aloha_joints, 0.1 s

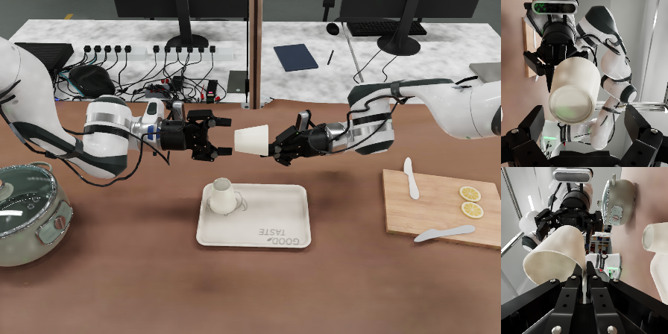R joints -11 62 44 -88 64 109 -47, 523 -18 203, -37 92 11, -1 11 -99, 7. L joints 1 30 -26 -116 -99 112 56, 517 64 252, -3 -100 -1, 1 -1 100, 88. Camera -208 6 874, 71 1 -71, 2 -100 0
[0.014, 0.520, -0.449, -2.032, -1.724, 1.955, 0.973, 1.00, -0.191, 1.079, 0.770, -1.542, 1.113, 1.904, -0.812, 0.08]

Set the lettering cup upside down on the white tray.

[0.016, 0.521, -0.453, -2.038, -1.771, 1.972, 1.005, 1.00, -0.202, 1.089, 0.782, -1.534, 1.127, 1.890, -0.825, 0.00]
